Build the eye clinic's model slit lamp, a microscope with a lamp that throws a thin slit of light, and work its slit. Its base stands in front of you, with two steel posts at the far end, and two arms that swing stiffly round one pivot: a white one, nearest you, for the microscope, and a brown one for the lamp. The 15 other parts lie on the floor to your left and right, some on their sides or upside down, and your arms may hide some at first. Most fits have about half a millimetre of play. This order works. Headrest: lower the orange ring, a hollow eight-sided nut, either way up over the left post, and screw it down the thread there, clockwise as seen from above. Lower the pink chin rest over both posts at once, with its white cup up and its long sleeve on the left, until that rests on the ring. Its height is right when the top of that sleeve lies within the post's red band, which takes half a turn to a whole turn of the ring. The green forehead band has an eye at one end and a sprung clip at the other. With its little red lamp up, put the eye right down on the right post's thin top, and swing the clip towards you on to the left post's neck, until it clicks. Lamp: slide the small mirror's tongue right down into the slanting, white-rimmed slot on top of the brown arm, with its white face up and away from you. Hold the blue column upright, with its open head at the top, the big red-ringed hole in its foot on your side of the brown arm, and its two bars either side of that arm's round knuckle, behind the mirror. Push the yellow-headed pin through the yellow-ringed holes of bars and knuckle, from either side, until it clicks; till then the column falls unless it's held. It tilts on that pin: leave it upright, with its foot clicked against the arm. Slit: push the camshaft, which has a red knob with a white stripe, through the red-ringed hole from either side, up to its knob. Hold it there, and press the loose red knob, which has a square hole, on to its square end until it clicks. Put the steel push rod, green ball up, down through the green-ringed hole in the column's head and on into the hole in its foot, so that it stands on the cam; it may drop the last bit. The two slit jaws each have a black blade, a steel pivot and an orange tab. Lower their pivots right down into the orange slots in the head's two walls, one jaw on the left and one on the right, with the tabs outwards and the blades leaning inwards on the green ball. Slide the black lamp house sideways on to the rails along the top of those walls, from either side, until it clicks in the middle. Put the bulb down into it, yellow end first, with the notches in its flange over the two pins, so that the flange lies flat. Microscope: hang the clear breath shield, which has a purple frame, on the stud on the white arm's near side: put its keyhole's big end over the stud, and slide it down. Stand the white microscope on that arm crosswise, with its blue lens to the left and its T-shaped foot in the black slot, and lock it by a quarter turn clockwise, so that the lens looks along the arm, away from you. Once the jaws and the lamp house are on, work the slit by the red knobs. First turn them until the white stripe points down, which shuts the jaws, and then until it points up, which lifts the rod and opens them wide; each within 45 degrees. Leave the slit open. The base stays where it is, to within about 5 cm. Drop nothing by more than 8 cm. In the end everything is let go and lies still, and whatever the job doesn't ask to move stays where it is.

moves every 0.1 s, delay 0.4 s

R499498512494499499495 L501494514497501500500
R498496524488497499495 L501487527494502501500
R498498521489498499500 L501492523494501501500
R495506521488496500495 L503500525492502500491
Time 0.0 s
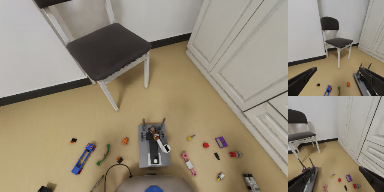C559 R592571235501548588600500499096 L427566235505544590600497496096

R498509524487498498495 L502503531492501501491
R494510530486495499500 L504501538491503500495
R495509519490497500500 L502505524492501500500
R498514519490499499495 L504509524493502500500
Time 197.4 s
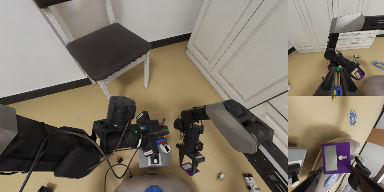C559 R544648243487559420543430442059 L516593273582552522525501403009

L500507500
L499513500501500500492
L499513498
L499513498
L500511499
L499512499
L499510498
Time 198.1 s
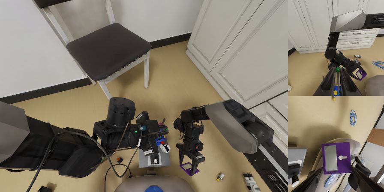C559 R544648243487559420543430442059 L516595274583552522525502403009

L499508499
L500505500
L500505500
L500505500
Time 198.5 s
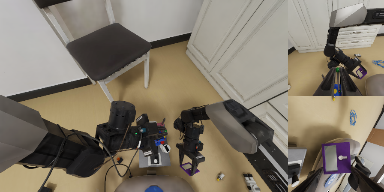C559 R544648243487559420543430442059 L516599274583552522525502403009

L500506500
L499505500
L500505499
L500503499
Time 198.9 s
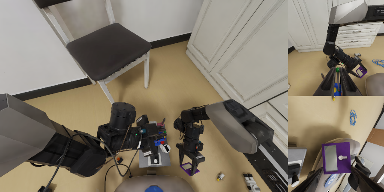C559 R544648243487559420543430442059 L516601274583552522525502403009

L500502499
hold
hold
hold
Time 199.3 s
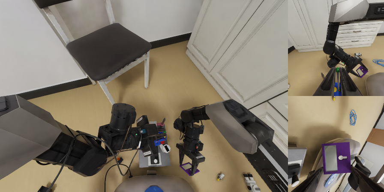C559 R544648243487559420543430442059 L516603274583552522525502403009

L500504500
L499508501500499500492
L499517500
L499523500
L500526500500500500492
L500526501
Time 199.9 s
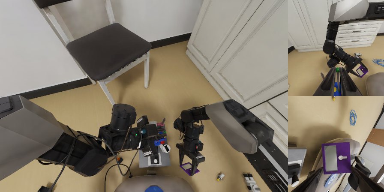C559 R544648243487559420543430442059 L516603274583552522525502403009

L500526501
L499524500
L499518499
L500514500
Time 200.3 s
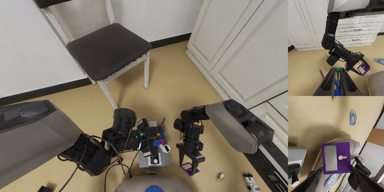C559 R544648243487559420543430442059 L516611274583551523525502403009

L500512500
L500511500
L500510500
L500509500
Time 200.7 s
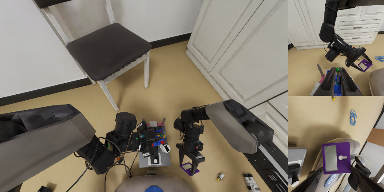C559 R544648243487559420543430442059 L516619274583552523525502403009

L500506501
L500505501
L501504501
L500504500
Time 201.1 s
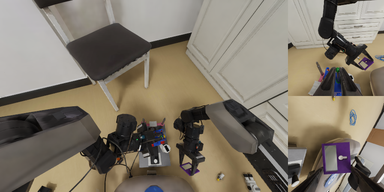C559 R544648243487559420543430442059 L515623273583552522525502403009

L500503500
L500502500
hold
hold
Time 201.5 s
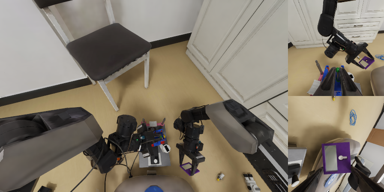C559 R544648243487559420543430442059 L515624274582552522525502403009

hold
L500500500500500499514
L501500501500500499509
L500501501500499500506
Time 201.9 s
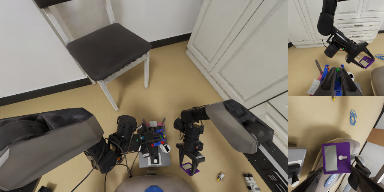C559 R544648243487559420543430442059 L515625273582552522525502403009

hold
hold
hold
hold
hold
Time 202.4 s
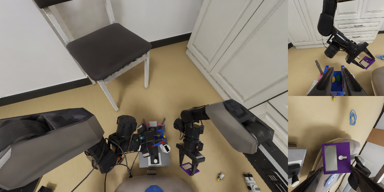C559 R544648243487559420543430442059 L515625274583551523525502403018

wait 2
R500493505500503496490 L489490498
R499487509501506492490 L478481497
R497482514503508491490 L478479491504501503500
R495479517505508491490 L484479488509502506500
R495479515504508492490 L502494480510504510500
R495480513503507494490 L518506476511505512500
R498488507502504497490 L528508476512506511500
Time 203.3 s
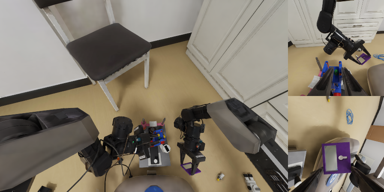C559 R544645244487559420533427440059 L511623271582553522525502403018

R499495503 L530510475512506511500
L529508474512506512500
L529507473512506511500
L528505471512507511500
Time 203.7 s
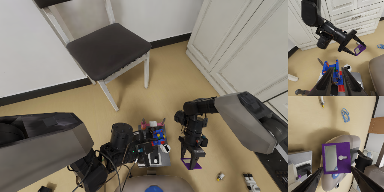C559 R542638249486564424518427435059 L511622266574561529521521404018

L527505470512507512500
L526503468513506511505
L524502468512506510505
L516503476507505507500
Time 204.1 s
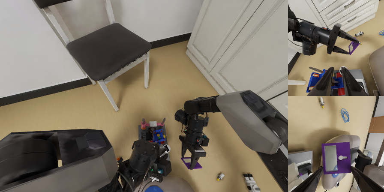C559 R542637249486564425518427434059 L521625258564567537509541409018

L514503481506504506500
L512503485508503507500
L514503483507504506500
L511503484504503504500
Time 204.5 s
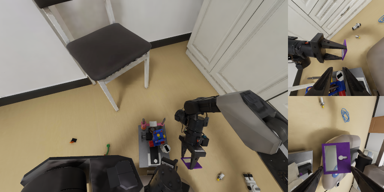C559 R542637249486564425518427434059 L530625247557569545496556418022

L507506494502502502500
L505507501
L505507504
L503507505
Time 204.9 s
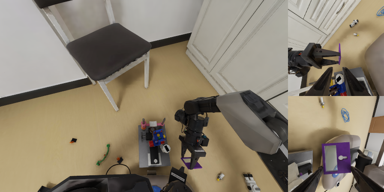C559 R542637249486564425518427434059 L534626243552569550489563424022

L503508504
L503508504
L503507503
L501504502
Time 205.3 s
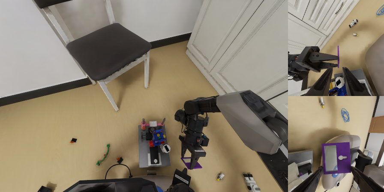C559 R542637249486564425518427434059 L536627242553569550488565425022

L500502500
hold
hold
L503507503
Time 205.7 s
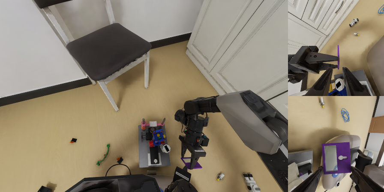C559 R542637249486564425518427434059 L538629244552569550488565425022

L507511506
L509515508500500502500
L509516508
L509514508
L508515508
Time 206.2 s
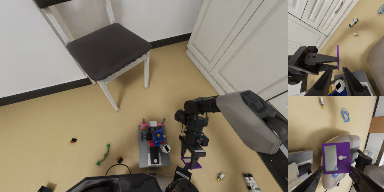C559 R542637249486564425518427434059 L539631244553569550487565425022

L506511505
L503507503
L502503500
hold
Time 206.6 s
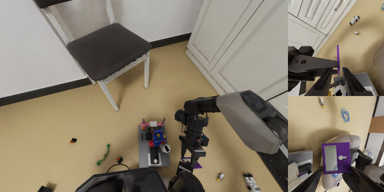C559 R542637249486564425518427434059 L543635248552569550486564425022

L500500500500500500477
L500500500500500500477
L500500500500500500490
hold
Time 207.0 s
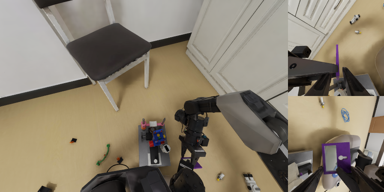C559 R542637249486564425518427434059 L544638249552570550486564425022

hold
hold
R500500500500500500514
R500500500500500500511
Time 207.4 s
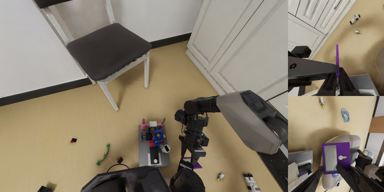C559 R542637249486564425518427434059 L544638249552569550486564425005

R500500500500500500508
hold
hold
hold
R502499504
